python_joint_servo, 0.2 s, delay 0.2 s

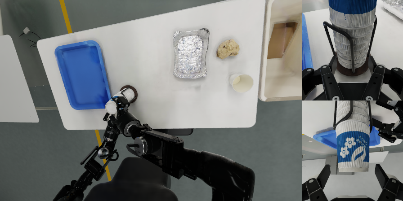R joints 66 -3 -9 88 83 -14 17, 293 146 213, 24 75 -62, -95 31 0, 88. L joints 28 16 -46 -90 -16 -12 -15, 239 170 74, 83 -29 -47, -33 -94 0, 62. Camera 502 -159 753, -30 22 -93, -6 -97 -22
right.servo_j([1.160, -0.055, -0.160, 1.528, 1.454, -0.242, 0.301])
right.gripper.move(0.088)
left.servo_j([0.487, 0.273, -0.802, -1.570, -0.285, -0.212, -0.270])
left.gripper.move(0.062)

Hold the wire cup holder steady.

right.servo_j([1.146, -0.010, -0.166, 1.464, 1.446, -0.232, 0.282])
left.servo_j([0.472, 0.264, -0.802, -1.559, -0.292, -0.197, -0.266])
left.gripper.move(0.041)
